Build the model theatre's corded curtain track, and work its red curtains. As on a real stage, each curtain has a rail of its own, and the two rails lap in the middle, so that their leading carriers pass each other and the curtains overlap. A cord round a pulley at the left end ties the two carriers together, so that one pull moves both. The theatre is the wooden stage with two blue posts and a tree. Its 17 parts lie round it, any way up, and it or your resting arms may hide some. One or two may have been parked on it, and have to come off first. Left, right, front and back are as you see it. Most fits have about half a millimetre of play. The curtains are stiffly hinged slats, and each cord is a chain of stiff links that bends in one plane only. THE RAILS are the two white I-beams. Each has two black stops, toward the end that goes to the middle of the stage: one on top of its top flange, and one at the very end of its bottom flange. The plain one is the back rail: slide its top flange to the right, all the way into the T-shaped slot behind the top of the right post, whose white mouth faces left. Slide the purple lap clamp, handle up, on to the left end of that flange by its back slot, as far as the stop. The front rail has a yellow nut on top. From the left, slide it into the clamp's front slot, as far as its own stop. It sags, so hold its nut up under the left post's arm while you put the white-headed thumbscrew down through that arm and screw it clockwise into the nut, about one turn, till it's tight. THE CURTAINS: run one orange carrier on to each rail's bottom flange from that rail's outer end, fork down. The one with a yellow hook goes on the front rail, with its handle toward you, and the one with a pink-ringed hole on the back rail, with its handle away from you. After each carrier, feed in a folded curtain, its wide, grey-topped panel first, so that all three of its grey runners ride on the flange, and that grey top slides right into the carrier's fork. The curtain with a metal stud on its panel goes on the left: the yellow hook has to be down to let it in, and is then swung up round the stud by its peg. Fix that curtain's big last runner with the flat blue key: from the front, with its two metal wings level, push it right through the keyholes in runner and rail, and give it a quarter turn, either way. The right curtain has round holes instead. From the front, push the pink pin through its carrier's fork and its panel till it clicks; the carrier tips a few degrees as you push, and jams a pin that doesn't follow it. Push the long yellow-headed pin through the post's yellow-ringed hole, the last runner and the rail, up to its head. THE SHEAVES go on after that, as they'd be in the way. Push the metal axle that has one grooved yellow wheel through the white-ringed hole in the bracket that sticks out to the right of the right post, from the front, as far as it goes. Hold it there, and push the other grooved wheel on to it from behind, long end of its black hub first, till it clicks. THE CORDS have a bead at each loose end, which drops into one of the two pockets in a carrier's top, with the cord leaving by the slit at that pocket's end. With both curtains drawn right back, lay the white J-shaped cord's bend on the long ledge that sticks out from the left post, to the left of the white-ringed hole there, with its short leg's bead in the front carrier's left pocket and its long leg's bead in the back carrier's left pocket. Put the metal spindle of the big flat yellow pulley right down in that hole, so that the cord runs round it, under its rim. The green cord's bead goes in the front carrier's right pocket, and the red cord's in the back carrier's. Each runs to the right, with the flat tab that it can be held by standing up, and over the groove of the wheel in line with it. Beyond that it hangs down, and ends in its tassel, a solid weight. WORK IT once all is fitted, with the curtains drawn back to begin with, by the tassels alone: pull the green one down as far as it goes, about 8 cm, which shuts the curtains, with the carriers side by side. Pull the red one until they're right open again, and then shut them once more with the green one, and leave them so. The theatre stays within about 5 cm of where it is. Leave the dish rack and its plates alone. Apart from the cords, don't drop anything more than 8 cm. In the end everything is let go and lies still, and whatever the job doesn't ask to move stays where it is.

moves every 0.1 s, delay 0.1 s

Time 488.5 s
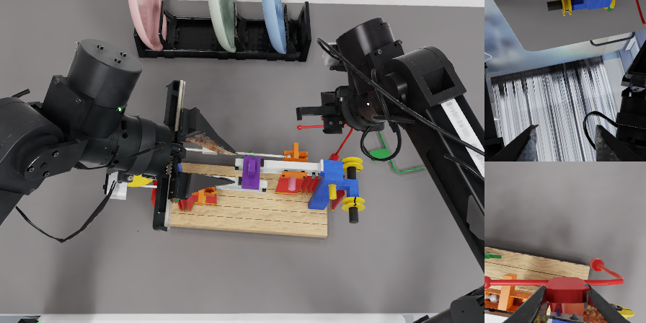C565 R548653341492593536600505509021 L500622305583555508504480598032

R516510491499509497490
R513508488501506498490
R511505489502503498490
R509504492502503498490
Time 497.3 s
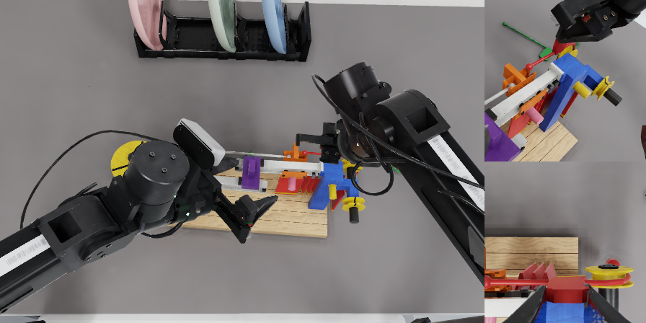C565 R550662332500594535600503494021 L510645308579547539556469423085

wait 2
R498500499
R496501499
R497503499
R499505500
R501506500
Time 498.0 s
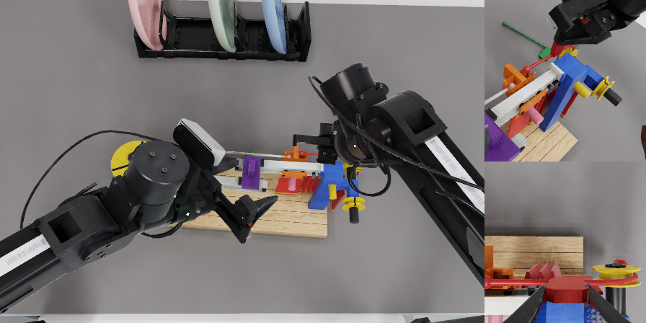C565 R549662332499593535600503494021 L510645308579547539556469423085

R501507500
R501505500
R501502500
hold
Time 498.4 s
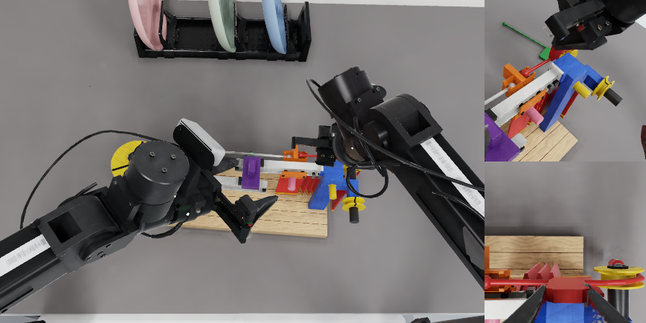C565 R549664332499594535600503494021 L510645308579547539556469423085

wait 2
R502502500
R502504500
R501505500
R501506499
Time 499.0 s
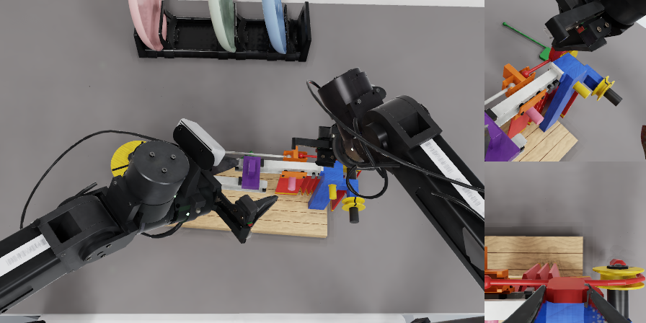C565 R549665332500593536600503494021 L510645308579547539556469423085

R500506499
R500505499
R500503500
R501502500
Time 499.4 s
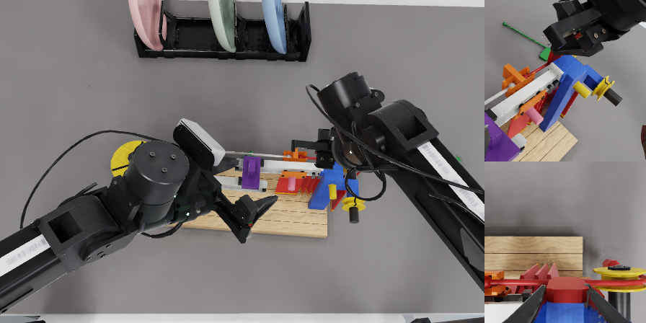C565 R549667332500593536600503494021 L510645308579547539556469423085

hold
hold
hold
hold
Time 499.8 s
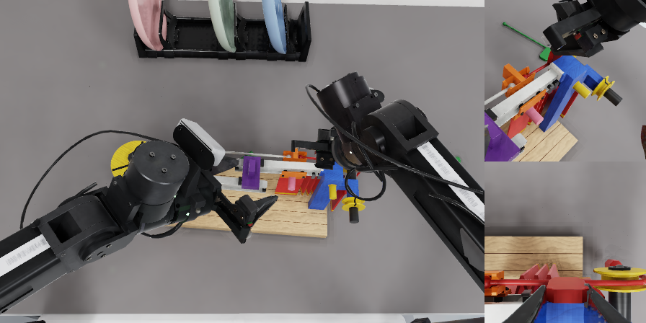C565 R549667332500593536600503494021 L510645308579547539556469423085

hold
hold
hold
hold
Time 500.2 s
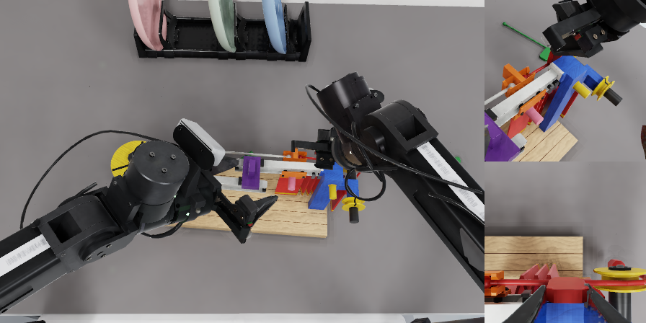C565 R549667332500593536600503494021 L510645308579547539556469423085

hold
R500500499500500500514
R500500499500500500512
R500500500500500500509
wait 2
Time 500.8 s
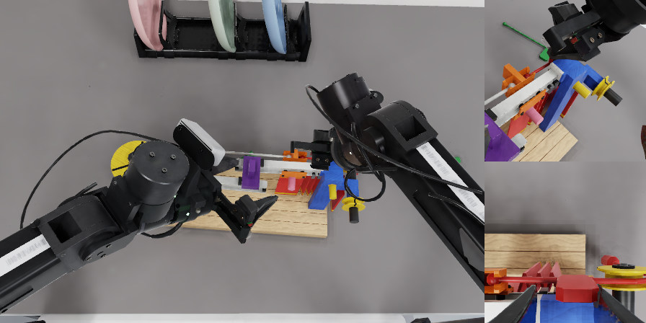C565 R548667331499594535600504494032 L510645308579547539556469423085

hold
R502493498
R502486496
R504481494500502500500
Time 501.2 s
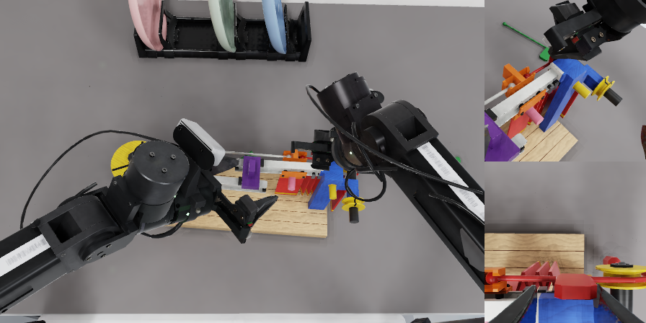C565 R549666331499594535600503494032 L510645308579547539556469423085

R507480493500505500500
R513483492499510500500
R519486492498514500500
R523492494498517501500
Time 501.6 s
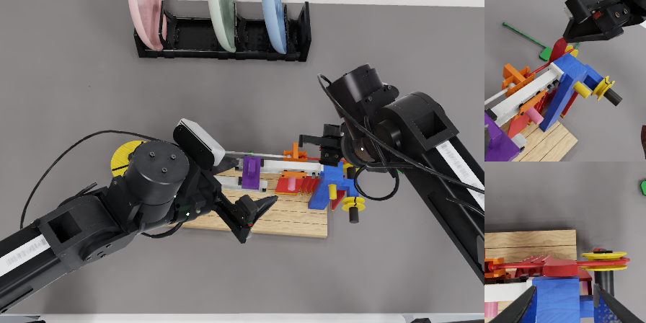C565 R551659329501594535599504487032 L510645308579547539556469423085

R526496496498519501500
R527498496498521501505
R527498496498522501505
R527499495499522501500
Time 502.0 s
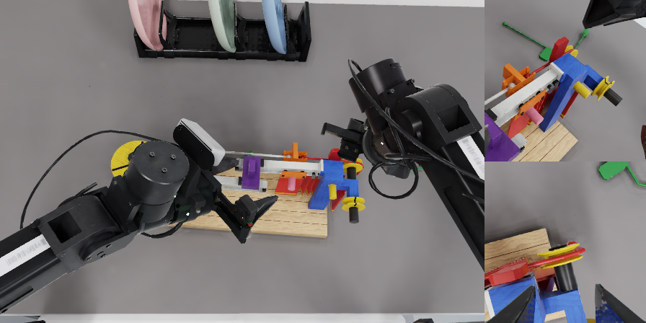C565 R561658327508595531593504464035 L510645308579547539556469423085

R526499495499522501500
R525502498499522501500
R524505500498522501500
R521510507499521501500
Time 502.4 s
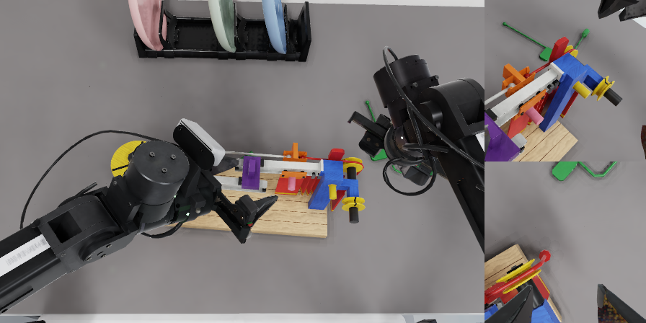C565 R570658326514595527580505441036 L510645308579547539556469423085

R519514513499521501500
R514520520499519500500
R510525525499517500500
R507523525500515500500
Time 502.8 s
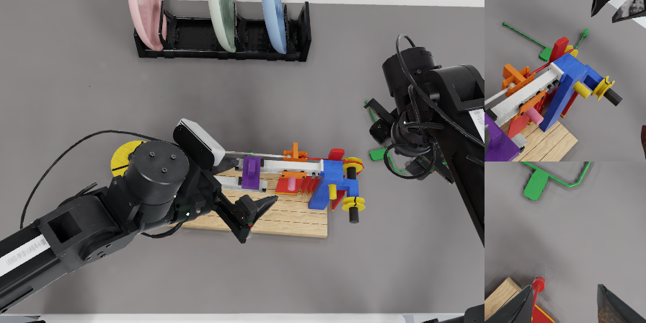C565 R576665331519596520564504423036 L510645308579547539556469423085

R508524524501514500500
R508526523501513500500
R509529524500513500500
R506519515500509499500
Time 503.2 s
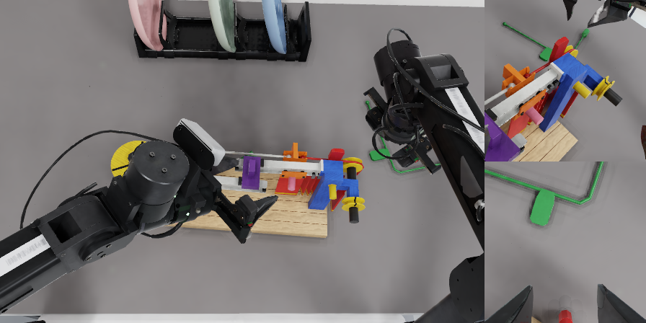C565 R579676339521596517550504414036 L510645308579547539556469423085

R507520513500509499500
R509524515500511499500
R510530517499512499500
R507521512500509499500
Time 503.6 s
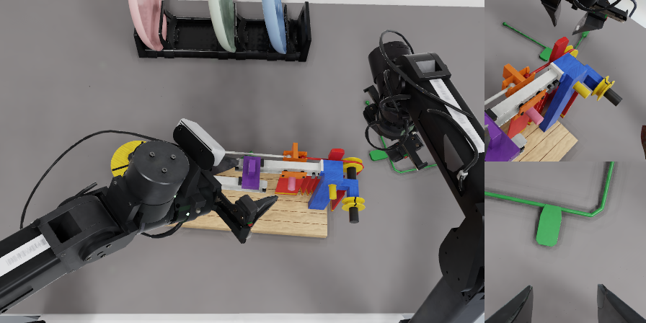C565 R581685345523597513540503408036 L510645308579547539556469423085

R506516510500508499500
R507515508500507499500
R508517506499507499500
R507514504500506499500
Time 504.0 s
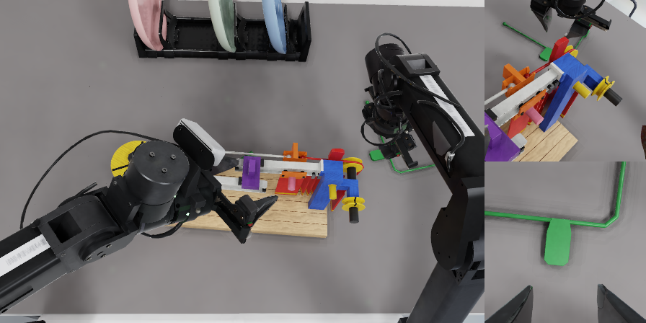C565 R582692349523597511531503405036 L510645308579547539556469423085

R505512503499505498500
R505510502499504498500
R505509501499503499500
R505507502499503499500
